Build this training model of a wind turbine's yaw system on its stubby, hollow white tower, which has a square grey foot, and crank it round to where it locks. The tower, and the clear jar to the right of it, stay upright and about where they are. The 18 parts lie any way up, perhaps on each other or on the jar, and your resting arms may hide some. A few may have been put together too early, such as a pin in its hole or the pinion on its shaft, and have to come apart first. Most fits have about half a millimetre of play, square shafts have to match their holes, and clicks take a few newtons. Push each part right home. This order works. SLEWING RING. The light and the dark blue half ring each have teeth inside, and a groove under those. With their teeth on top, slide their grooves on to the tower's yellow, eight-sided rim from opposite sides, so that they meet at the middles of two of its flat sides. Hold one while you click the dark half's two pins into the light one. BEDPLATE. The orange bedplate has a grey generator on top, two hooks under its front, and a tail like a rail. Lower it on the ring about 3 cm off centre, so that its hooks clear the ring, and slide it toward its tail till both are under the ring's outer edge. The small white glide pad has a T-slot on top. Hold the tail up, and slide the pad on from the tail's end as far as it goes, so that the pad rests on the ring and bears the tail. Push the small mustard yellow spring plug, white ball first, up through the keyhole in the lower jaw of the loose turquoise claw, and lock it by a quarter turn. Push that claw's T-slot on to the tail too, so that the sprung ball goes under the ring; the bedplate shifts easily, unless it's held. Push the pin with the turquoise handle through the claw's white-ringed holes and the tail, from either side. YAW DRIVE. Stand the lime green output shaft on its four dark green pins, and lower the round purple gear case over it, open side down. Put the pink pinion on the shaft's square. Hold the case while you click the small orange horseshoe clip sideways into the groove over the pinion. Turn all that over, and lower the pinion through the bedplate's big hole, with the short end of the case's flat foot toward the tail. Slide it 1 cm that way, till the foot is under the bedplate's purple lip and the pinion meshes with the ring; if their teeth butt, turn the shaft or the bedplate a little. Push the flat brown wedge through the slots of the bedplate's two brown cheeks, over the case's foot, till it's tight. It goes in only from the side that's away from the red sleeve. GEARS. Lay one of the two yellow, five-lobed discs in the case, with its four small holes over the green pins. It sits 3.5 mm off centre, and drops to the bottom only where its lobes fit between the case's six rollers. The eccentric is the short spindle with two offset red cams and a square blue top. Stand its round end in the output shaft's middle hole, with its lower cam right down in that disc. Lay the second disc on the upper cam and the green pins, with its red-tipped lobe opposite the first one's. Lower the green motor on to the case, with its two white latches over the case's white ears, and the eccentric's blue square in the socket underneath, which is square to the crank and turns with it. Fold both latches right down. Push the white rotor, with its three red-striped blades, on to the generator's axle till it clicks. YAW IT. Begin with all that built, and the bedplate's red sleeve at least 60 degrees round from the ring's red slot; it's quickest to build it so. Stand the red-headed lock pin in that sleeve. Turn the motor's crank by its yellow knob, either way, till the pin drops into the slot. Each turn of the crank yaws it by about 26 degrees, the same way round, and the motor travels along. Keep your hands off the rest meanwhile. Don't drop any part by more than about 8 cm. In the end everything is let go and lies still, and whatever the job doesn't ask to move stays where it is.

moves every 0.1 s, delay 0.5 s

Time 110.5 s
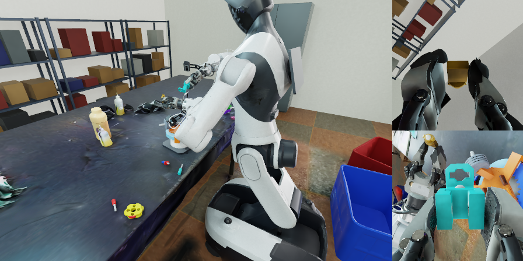C528 R481582558427542446499578563044e600548623 L451594523415501552463427442020e496588412

R500498500 L511503513500498505490e518514515
L507504510500498504490
L506502510501498506490
L507503511501499505490
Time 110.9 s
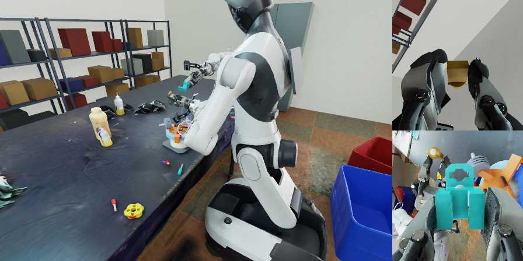C528 R481581559427542446499578562044e601548623 L460592531414485549479423440020e503599422

L506503509500499504490
L505501508500499503490
L504501507501499503490e511506509
L503500506501499503490e511506508
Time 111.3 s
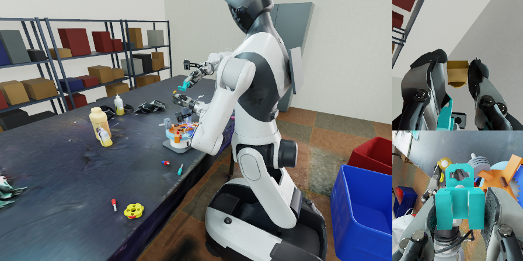C528 R481581559427542446499578563044e601548623 L464593537415477547488421440020e509605429

L502502505500498502490
L503501505500498503490
L502501503
hold
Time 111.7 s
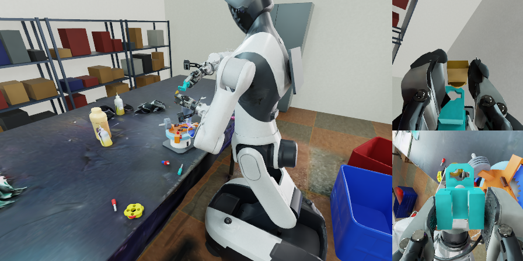C528 R481580559427542446499578563044e601548623 L467594541416471546494421439020e512607434

hold
hold
hold
hold
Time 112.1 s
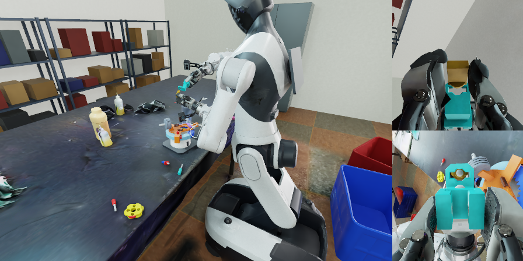C528 R481580559427542446499578563044e601548623 L469594543417468545498421439020e515609438

hold
L500498502
L501496503501501500490
L501495504
L501495504
L502495505
L503494506
L503494507
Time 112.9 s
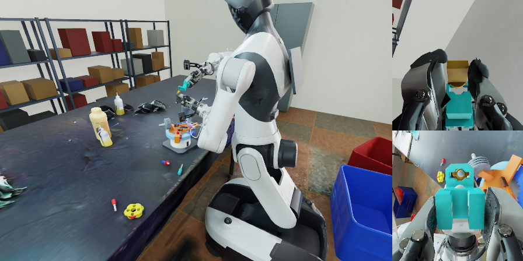C528 R481580559427542446499578563044e601548623 L469594544417468545498421439020e515609438

L503494507
L502495506
L502495506
L503494506
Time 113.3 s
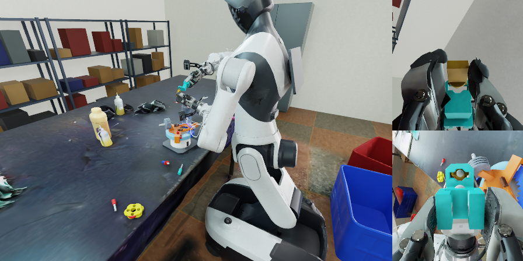C528 R481580559427542446499578563044e601548623 L469593545417467545498421438020e515609439

L503494506
L501497504
L500498502
L501498501
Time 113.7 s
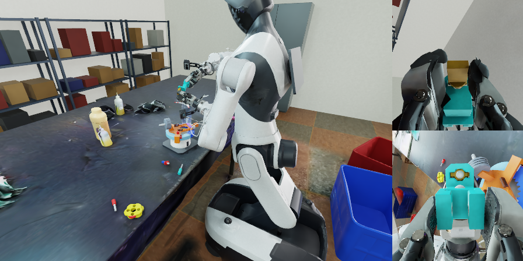C528 R481580559427542447499578563044e601548623 L470591547417467545497421438020e516609442

L501498501
L501499501
L501499501
L501498501
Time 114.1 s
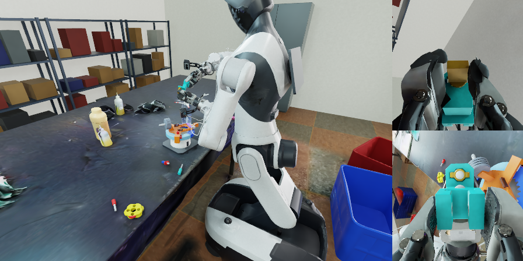C528 R481580559427542447499578563044e601548623 L471590549417468545498421438020e516609443

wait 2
R500501501502496506490 L501499501498505495490
R500502501505491511490 L501499501496510490490
R500504501505490513490 L501499500494511488490
R500504501505490513490 L501499499494511487490
R499503501505490513490 L501498500495511487490
R499502501505489513490 L501497499495511487490
R498502501505489513490 L500498499495510487490
R498503501505490513490 L500498499495510487490e492492485
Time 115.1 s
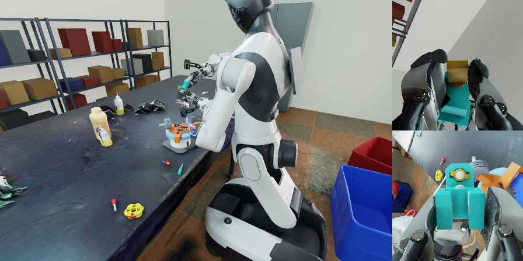C528 R481581560427537443486574566044e601549623 L471590549418478553485420442020e513608439

R497502501505490514490 L499498499495511488490e493492486
R497502501505489514490e489512498 L499497498495511487490
R497502500505489513490e488513498 L499498498495510487490
R496501501504490513490 L499496499495510488490
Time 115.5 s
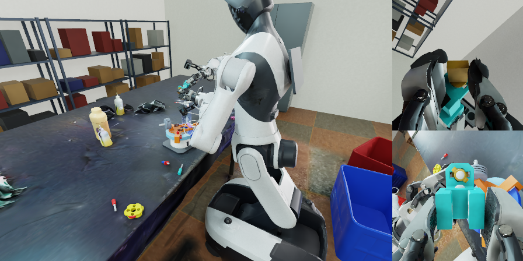C528 R481582561430528434462564567044e600551623 L471590549425498566460421453019e507604432

R496500500502495508490 L498496499497506494490
R497499499 L498496499
hold
hold
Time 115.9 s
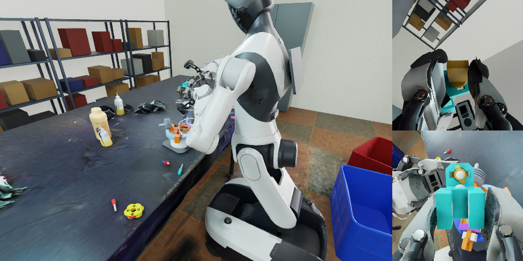C528 R481583562435521427443550565044e597553622 L471590549436516575441427465019e504601427

hold
L500499500500500499514
L500499500500500499512
L500499500500500500510
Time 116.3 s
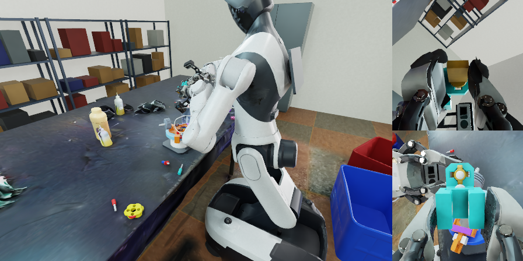C528 R480583562440517422432541561044e594556622 L471590549445526579431432474019e501599425

L499501499
L499501499
L499502499
hold
L504497498
L509492498
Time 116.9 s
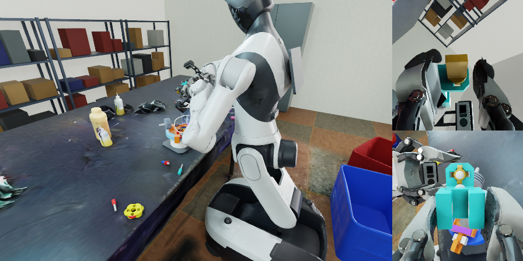C528 R480583562440517422432541561044e594556622 L471589549445525580431433474029e501599425

R510509507505499497490 L518484497
R520519514509499493490 L522480496
R520518516509500493490 L520482497
R515522508509501494490 L501487500500500495527
R514529502510500494490 L485491502498499490527
R514531499509499494490 L476488501498498490517
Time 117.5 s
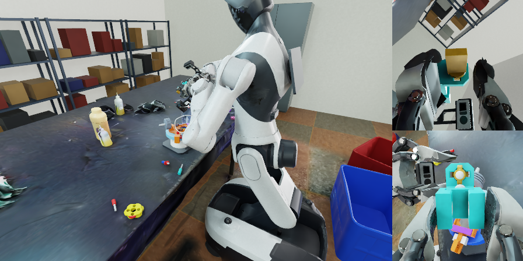C528 R480583562440517422432541561044e594556622 L473588548445526579431432474030e501599425

R513531499509500494490 L475496495498498490500
R514534497510500494490e506509499 L475504488498497489500e501500499
R514533496509500494490e505510499 L476509485497497490500e502500496
R514531495509500494490 L478512483496497489500
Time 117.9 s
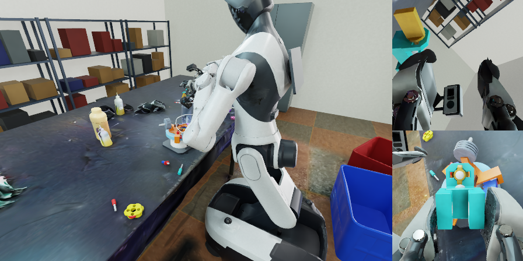C528 R488593566443534425436538566044e600554622 L478582548447530579427436476046e501600429

R515533496510500494490 L479514481496496489500
R515531495510500494490 L480513482496496490500
R516531495510501494490 L482516482496496489500
R517532494511501494490 L481518480496496488500
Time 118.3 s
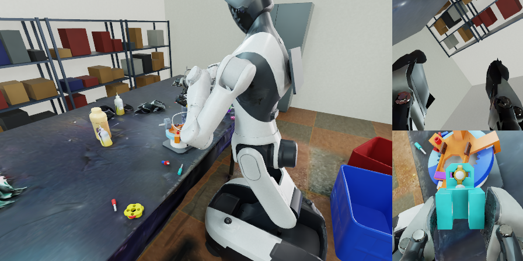C528 R493606565447549431438534571044e601555622 L470582545451541577418447477056e498600432

R516528495510501495490 L484516482496496490500e492489486
R517527493511501495490 L484518480495495490500e490487484
R520529492513502494490 L484521477494495488500
R517522491509501495490e501510498 L487516482495496491500
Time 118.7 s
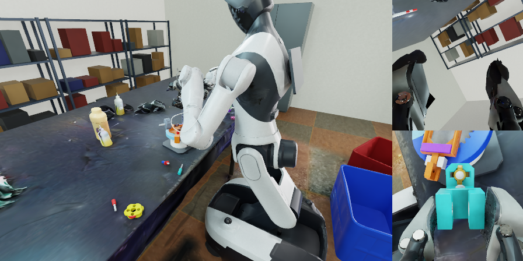C528 R498618564450561438441529575044e602557622 L464586540456551574412458476056e498599429

R517518488510502497490e500511498 L489518481495495490500e493488486
R518520487513505497490 L492525478494495487500e492484481
R516515485508503497490 L490519482495496492500
R509509477506504498490 L495519484495495492500
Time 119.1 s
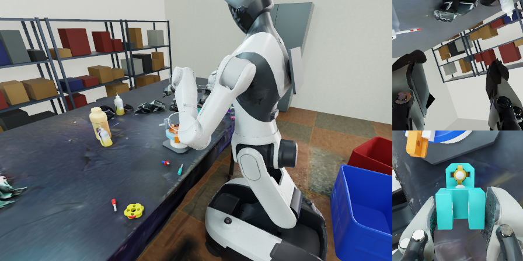C528 R503629562453573450445520581044e602558622 L458593533462562568408472474056e496596425

R503508474508506498490 L499522483495495490500e495487487
R505506468506503498490 L499521484495495491500e492482484
R498504476503502499490 L500517487495496494500
R493503482 L505513493497497495500
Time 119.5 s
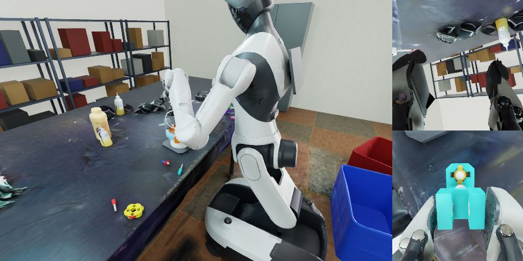C528 R511639558456584467450508586044e600562621 L454602524470573561406486470056e494591419

R491503486 L506511495497498496500e494488493
R493502490501501500490e488511494 L506510495497498496500e491484491
R494502492e490510494 L502507495497499498500
R495501492 L502505497498499498500
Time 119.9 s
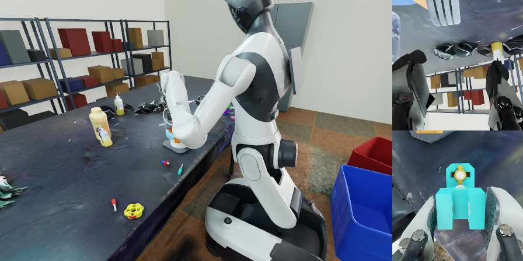C528 R512642549456587479457500590044e592566619 L454609518475580554407495464056e492587415

R495501494 L502505497499499498500
R496501495501501500490 L502505497499498498500e493487494
R496501495 L502506497499498497500e492484493
R496501495 L500505496
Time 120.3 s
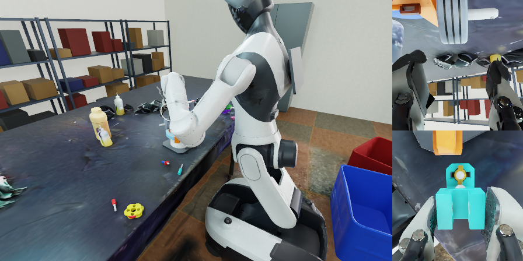C528 R509643545456587480458499591044e586569617 L456613517478583551408499462056e490583413

R498501498 L500503498
hold
hold
hold
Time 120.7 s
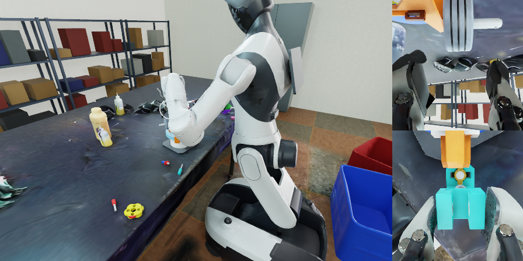C528 R507643541455587481458499591044e582571616 L457615516481585549408502460056e489581412

hold
hold
L499505502
L498511505
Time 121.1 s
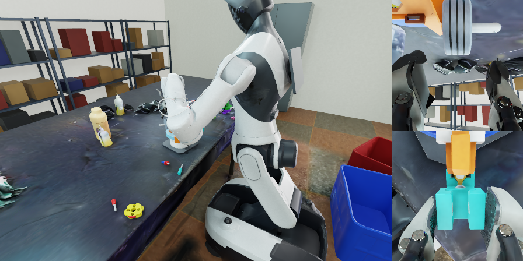C528 R507643540455587481458499591044e581571615 L457616515481585548409502460056e488579411

L498515507
L498514507e495499506
L498512506e494496505
L497508504
L497507504
L498506505
L499504503
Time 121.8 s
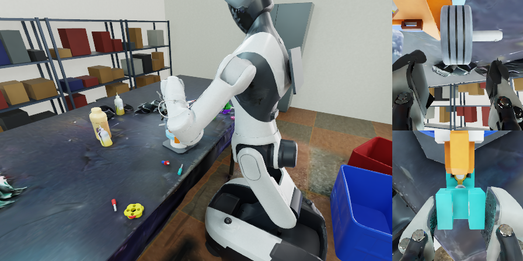C528 R507643540455587481459499591044e581571615 L456619516480585548409502459056e488580412

L499503503
L498504504e495497503
L499504503e495496503
L498502501
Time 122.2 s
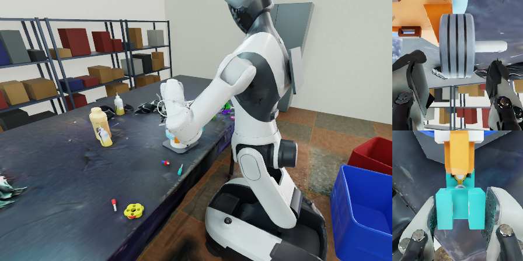C528 R507643540455587481459499591044e581571615 L456624518481586548409502459056e487580413

L499501501499500500460
L499500501499500500460
L500499501500500500460
L500499501500500500469
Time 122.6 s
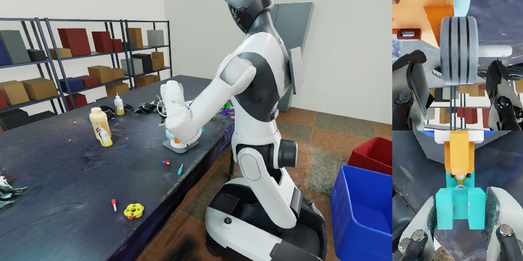C528 R507643540455587481459499591044e581571615 L456625520481585549409503460056e487580414

L499499501500500500469
L500499501500500500469
L500500500
hold
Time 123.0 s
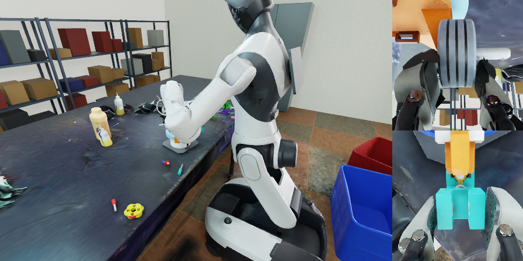C528 R507643540455587481459499591044e581571615 L455626520481586548409502460032e486580414

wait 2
R497500499
R494500498
R493500497
R494500497501500500490
R494499497
R493499497
R494499499
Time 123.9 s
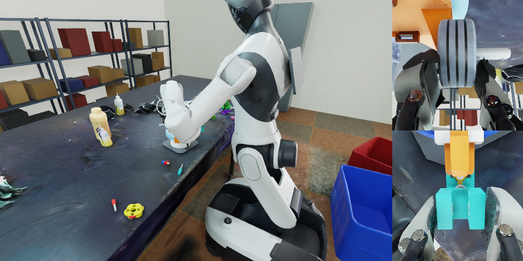C528 R506643540455587481459499591044e580571615 L455626520481586547409502459032e486580414

R495499498
R494499497
R495499498
R497499499
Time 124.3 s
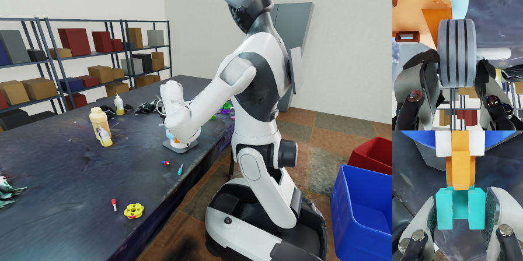C528 R503643539455588482459498591044e577572614 L455626520481586547409502459033e486580414

R498498500
R499498500
hold
hold
